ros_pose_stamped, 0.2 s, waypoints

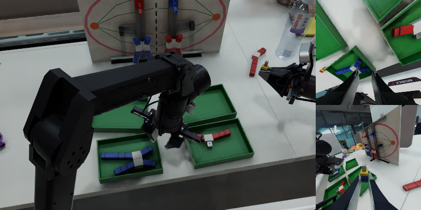R 351 -239 141, 57 82 0, 79 -55 -25, 15. L 233 48 60, 1 14 -99, -57 -82 -12, 31. Camera -148 109 715, 60 -8 -79, -14 -99 0
right_pose: {position: {x: 0.3515, y: -0.2389, z: 0.1409}, orientation: {x: -0.665, y: -0.245, z: -0.579, w: 0.404}}
right_gripper: {position: 0.0154}
left_pose: {position: {x: 0.2331, y: 0.0479, z: 0.0605}, orientation: {x: -0.953, y: 0.297, z: 0.016, w: 0.066}}
left_gripper: {position: 0.0308}

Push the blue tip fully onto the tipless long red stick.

right_pose: {position: {x: 0.3516, y: -0.2391, z: 0.1410}, orientation: {x: -0.665, y: -0.245, z: -0.579, w: 0.404}}
right_gripper: {position: 0.0000}
left_pose: {position: {x: 0.2378, y: 0.0161, z: 0.0614}, orientation: {x: -0.998, y: 0.047, z: -0.002, w: 0.036}}
left_gripper: {position: 0.0295}
